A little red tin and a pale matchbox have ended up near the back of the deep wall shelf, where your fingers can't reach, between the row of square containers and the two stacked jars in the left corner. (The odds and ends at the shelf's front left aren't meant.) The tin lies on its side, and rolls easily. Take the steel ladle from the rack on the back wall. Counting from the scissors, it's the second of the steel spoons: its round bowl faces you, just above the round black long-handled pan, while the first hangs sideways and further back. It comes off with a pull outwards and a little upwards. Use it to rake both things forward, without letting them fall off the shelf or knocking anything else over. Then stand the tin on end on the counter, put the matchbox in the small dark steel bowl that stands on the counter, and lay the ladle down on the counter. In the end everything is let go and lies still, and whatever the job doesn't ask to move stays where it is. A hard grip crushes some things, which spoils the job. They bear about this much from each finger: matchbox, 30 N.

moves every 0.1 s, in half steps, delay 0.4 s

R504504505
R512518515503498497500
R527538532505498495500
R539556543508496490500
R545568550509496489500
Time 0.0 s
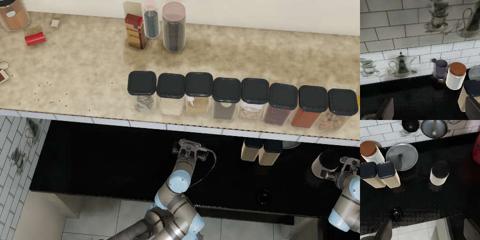C562 R659887390513587548596500473088 L513892431521556580597500474087

R546578548511494487500
R545584544511494487500
R541582536510494485500
R536576527509496487500
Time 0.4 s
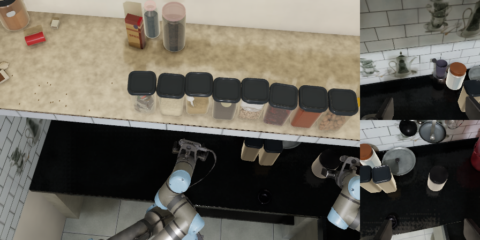C562 R666898398517583553597496475088 L513892431521556580597500474087

R530566519507496488500
R522552511506498490500
R512532505504498493500
R504514501
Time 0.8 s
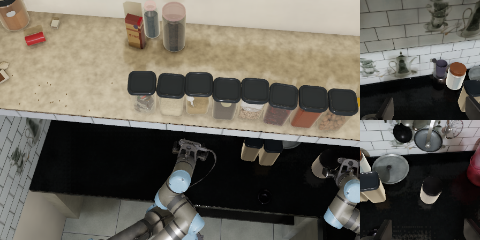C562 R673911404522578559597489478088 L513892431521556580597500474087

R502504499
hold
hold
hold
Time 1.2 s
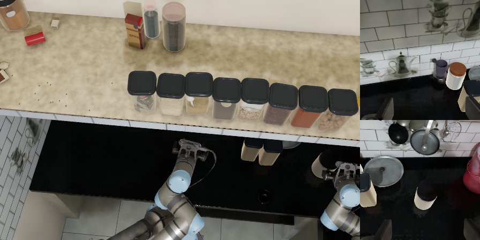C562 R675918405525575561597485479088 L513892431521556580597500474087

R502498506
R508492521504500501500
R515482546509500502500
R523472570515498502500
R529466592519498501500
R534464609523496502500
R538464624526496503500
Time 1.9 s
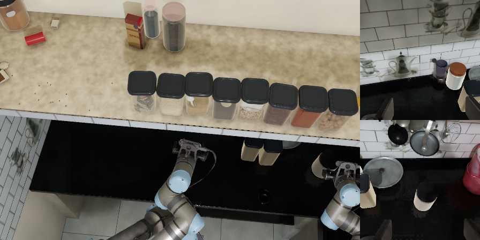C562 R677917409525574563597486478088 L513892431521556580597500474087

R539468636528494503500
R541474644530492502500
R539486649532490504500
R539496649534490503500
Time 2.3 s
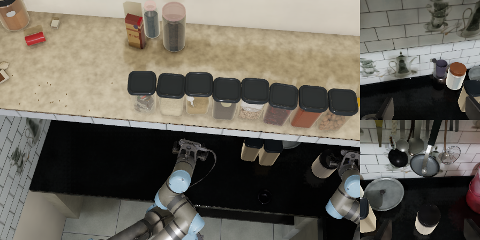C562 R684910431522563574597491479088 L513892431521556580597500474087

R536512646534490503500
R528526640532488504500
R519542630532484504500
R511554617532484502500
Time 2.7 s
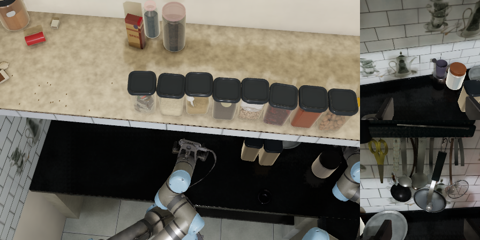C562 R690907455517549586598496483088 L513892431521556580597500474087

R505568600530484502500
R497580586527484501500
R488588570525484501500
R482592555525484499500
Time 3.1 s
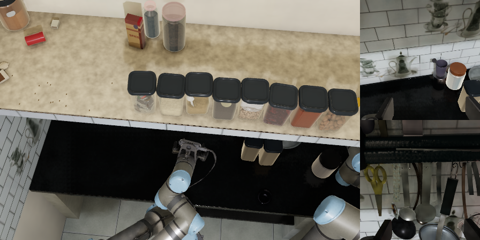C562 R695915481507527596600501492088 L513892431521556580597500474087

R477590537521486501500
R476586525518486499500
R475578515515488500500
R478568510512490499500
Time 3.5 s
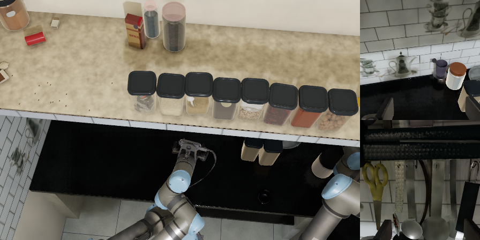C562 R693931494497511599600501503088 L513892431521556580597500474087

R483552505508492500500
R486532504506496498500
R494514502
hold
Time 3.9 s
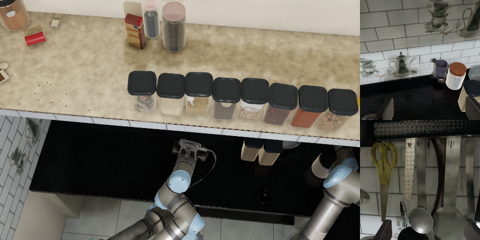C562 R689943496491502600600501509088 L513892431521556580597500474087

hold
hold
hold
R498500501500498500460
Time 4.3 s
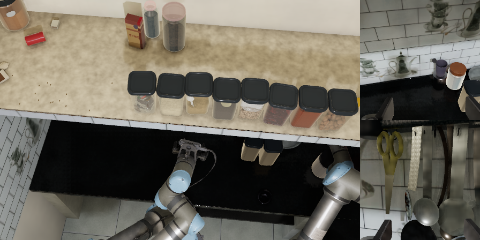C562 R688947497489500599599500511088 L513892431521556580597500474087

R498500501500498500460
R500500500500500500460
R504500499500500500460
R502500499500500500476
R498500499500500500485
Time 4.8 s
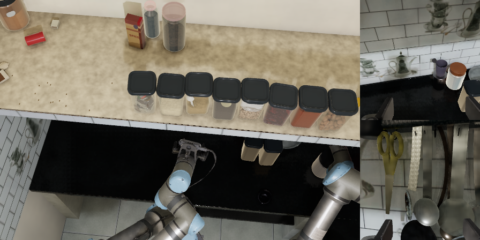C562 R687947497488500599599500512061 L513892431521556580597500474087

hold
hold
hold
R502498514
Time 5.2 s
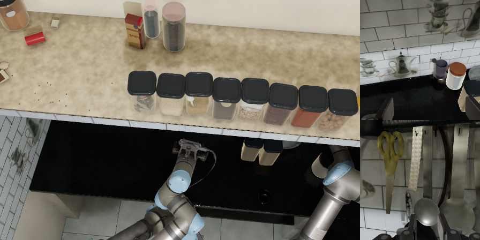C562 R688948497489500599599500511029 L513892431521556580597500474087

R504494553
R504492598
R496488630
R489486634
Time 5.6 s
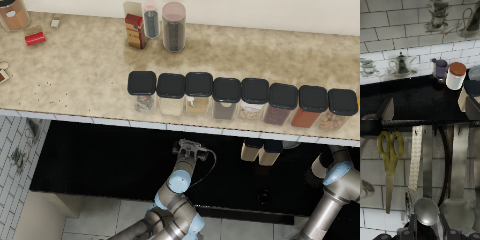C562 R688947497489500599599500511029 L513892431521556580597500474087

R484484616
R486490576
R493496535
R498502509
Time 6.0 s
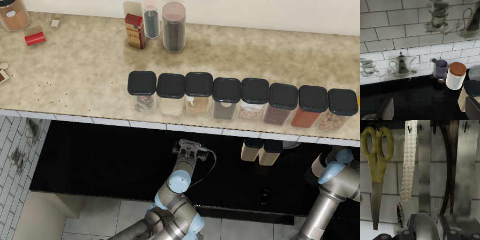C562 R688945518489500599599499511029 L513892431521556580597500474087

hold
hold
hold
hold
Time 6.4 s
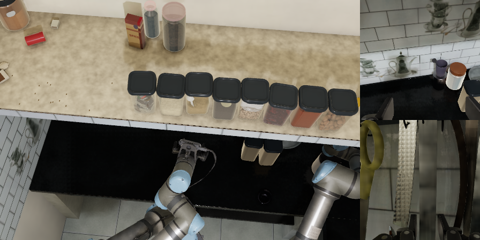C562 R686943527489500599599499511029 L513892431521556580597500474087

R500500500498500501471
R500500500500500500471
R500498500500500500473
R500496500500500500480
R500498500500500500480
R500498500500500500480
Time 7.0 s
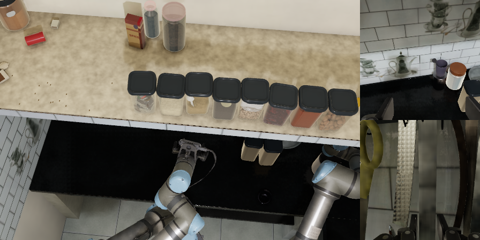C562 R686944528489500599599500511020 L513892431521556580597500474087

hold
R501494498
R501490496
R500490494
